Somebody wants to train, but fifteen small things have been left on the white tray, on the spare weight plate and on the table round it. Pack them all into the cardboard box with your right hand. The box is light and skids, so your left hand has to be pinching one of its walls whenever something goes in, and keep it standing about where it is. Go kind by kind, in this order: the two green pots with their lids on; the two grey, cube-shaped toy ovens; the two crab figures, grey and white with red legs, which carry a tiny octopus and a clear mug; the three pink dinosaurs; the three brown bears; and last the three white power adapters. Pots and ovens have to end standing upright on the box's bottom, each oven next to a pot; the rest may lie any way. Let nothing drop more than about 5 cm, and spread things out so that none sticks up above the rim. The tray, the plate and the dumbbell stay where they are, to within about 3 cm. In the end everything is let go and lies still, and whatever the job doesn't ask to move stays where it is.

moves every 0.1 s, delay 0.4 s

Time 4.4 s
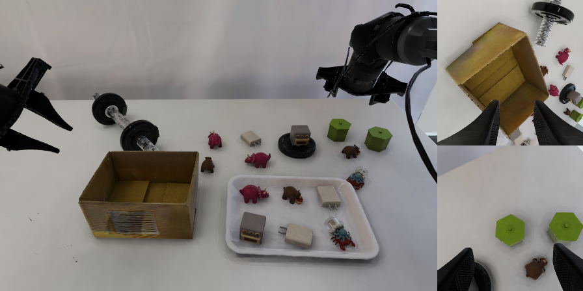C537 R576580400527575561589504455070 L441567342540582541539444573031

R503521509498503498500 L514519530483493483500
R502513503 L514521529483493483500
R501503500 L511515520488495488500
R501498500 L510512515489496490500
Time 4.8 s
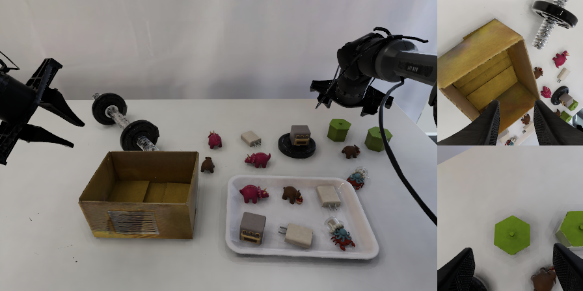C537 R576589404529577558588503453070 L442569348545581537530448580031

R501498500 L510511513490497491500
R501498500 L510511513491497491500
L509511511492497492500
L508507507494498493500
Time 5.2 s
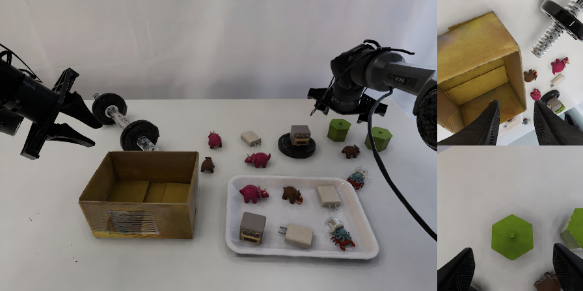C537 R576594405530577556587502450070 L445577357554579528515458589031

L507505505494499494500
L507504504495499495500
L507504504495499495500
L507505504495499495500
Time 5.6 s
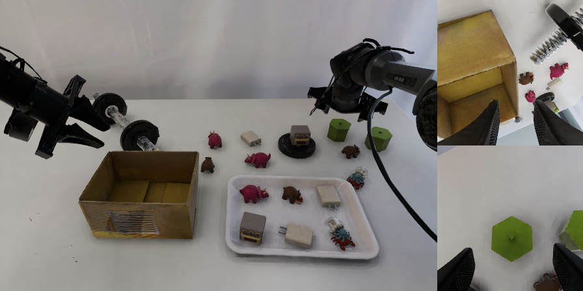C537 R577594406531577556587501451070 L446581362559577524509464593031

L507505504495499495500
L507504502496500495500
L507501501497500496500
L506499499498501497500
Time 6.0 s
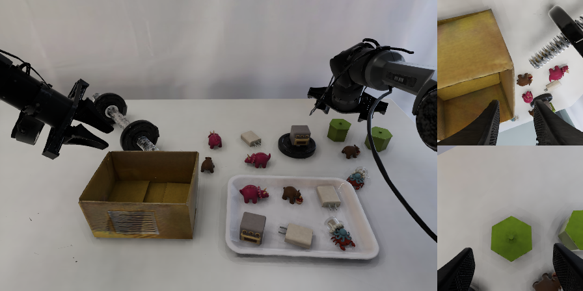C537 R577594405531577556587501451070 L447583364562576522505469595031

L505498499
L505498498
L505498498
L504498499
